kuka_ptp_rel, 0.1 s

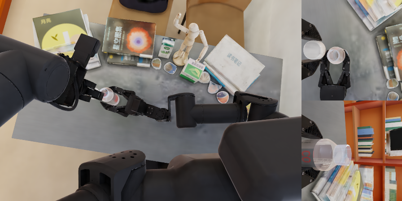R joints -34 -8 91 -96 -34 12 -20, 253 334 118, 32 91 -27, 94 -33 1, 52. L joints -10 143 -16 -139 130 46 1, 238 351 264, 5 -3 -100, -36 -93 1, 39. Camera 136 190 883, 12 -5 -99, -1 -100 5

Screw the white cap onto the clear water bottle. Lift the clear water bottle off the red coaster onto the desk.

R: PTP_REL {A1 0.13, A2 0.34, A3 -0.11, A4 0.21, A5 -0.16, A6 0.38, A7 -0.42}
R: GRIP(46.1)
L: PTP_REL {A1 0.69, A2 0.18, A3 0.18, A4 -0.09, A5 1.12, A6 -0.79, A7 0.95}
L: GRIP(27.9)
